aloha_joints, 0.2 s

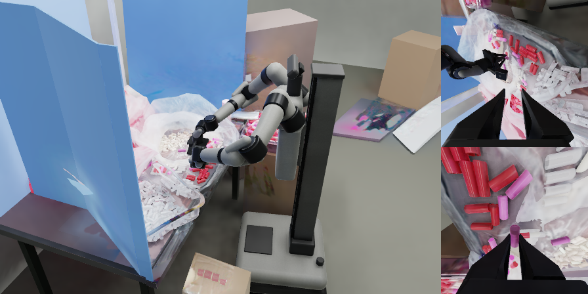R joints -38 34 -62 -103 -37 66 -77, 433 -137 49, -1 -12 -99, 99 -17 1, 14. L joints -53 63 -70 -107 -55 -34 -3, 393 81 178, 20 -73 -66, 0 67 -74, 30. Camera 78 1514 1246, 12 -82 -56, -99 -14 0
[-0.920, 1.098, -1.213, -1.866, -0.954, -0.596, -0.058, 0.33, -0.656, 0.599, -1.078, -1.800, -0.654, 1.155, -1.352, 0.16]

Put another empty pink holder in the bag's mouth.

[-0.920, 1.098, -1.213, -1.866, -0.954, -0.596, -0.058, 0.33, -0.694, 0.533, -1.007, -1.652, -0.674, 0.982, -1.346, 0.00]
